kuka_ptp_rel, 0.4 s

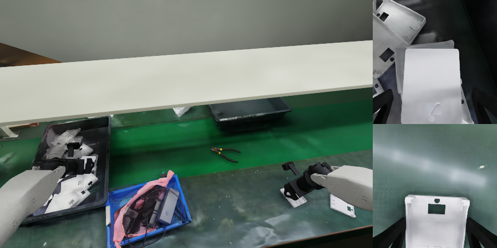R joints -50 -64 87 86 -76 -46 -3, 528 -408 21, 17 7 -98, 40 -92 0, 67. L joints 17 56 -31 -71 61 32 1, 644 547 62, 62 -1 -79, -1 -100 1, 89. Torso joints -240. Base. Camera 156 60 808, 71 0 -70, -1 -100 0

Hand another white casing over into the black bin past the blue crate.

R: PTP_REL {A1 -0.58, A2 -1.49, A3 -0.61, A4 2.83, A5 -1.18, A6 -2.15, A7 -0.64}
R: GRIP(26.2)
L: PTP_REL {A1 -1.18, A2 1.53, A3 1.33, A4 -3.90, A5 2.17, A6 1.27, A7 -2.30}
L: GRIP(90.0)
